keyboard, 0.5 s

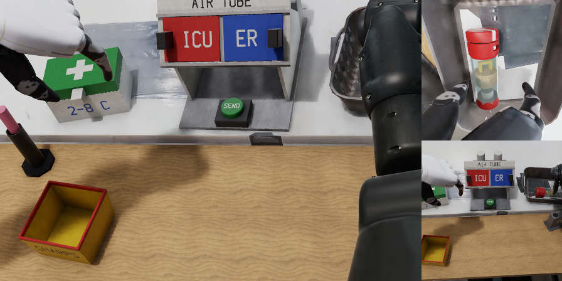R 158 633 607, 13 99 1, 35 -5 93, 72, tips 9 79 168, 8 163 176, -5 102 119, -25 104 120, -43 106 119. L -259 459 487, -3 100 8, 94 0 34, 54, tips -17 81 166, -18 154 177, -2 100 118, 18 103 120, 36 106 119. Camera 693, -17 76 63, 98 22 0

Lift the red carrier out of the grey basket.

R> x1 L> z6
